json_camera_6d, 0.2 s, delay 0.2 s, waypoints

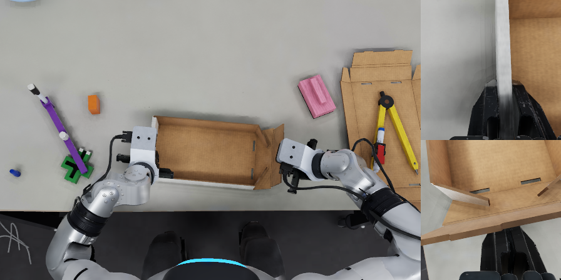R 141 55 925, -63 4 77, 28 -92 28, 0. L -128 30 940, 4 -32 94, 100 9 -2, 9. Camera 938, 0 -28 -96
{"right": {"position": [0.141, 0.055, 0.925], "rotation": [-0.721, -0.392, -0.571, 0.278, -0.919, 0.280], "gripper": 0.000}, "left": {"position": [-0.128, 0.030, 0.940], "rotation": [0.078, -0.942, -0.327, 0.996, 0.088, -0.016], "gripper": 0.009}}

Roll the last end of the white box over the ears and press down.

{"right": {"position": [0.121, 0.042, 0.908], "rotation": [-0.577, -0.631, -0.519, 0.558, -0.768, 0.313], "gripper": 0.025}, "left": {"position": [-0.126, 0.030, 0.940], "rotation": [0.081, -0.940, -0.330, 0.996, 0.089, -0.009], "gripper": 0.000}}
